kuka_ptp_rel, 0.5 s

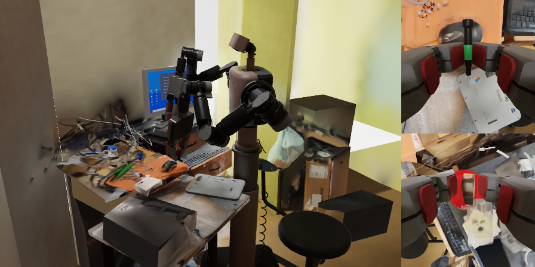R joints -28 72 -133 121 67 -126 -127, 401 -317 244, 21 10 -97, 41 -91 -1, 43. L joints -136 -108 145 -101 -36 116 -36, 388 71 164, 13 -28 -95, -72 -69 11, 13. Camera 440 1775 919, -10 -93 -34, -99 10 0

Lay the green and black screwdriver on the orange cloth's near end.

R: GRIP(43.1)
L: PTP_REL {A1 0.72, A2 -1.98, A3 2.48, A4 3.37, A5 2.71, A6 -4.53, A7 0.71}
L: GRIP(12.6)
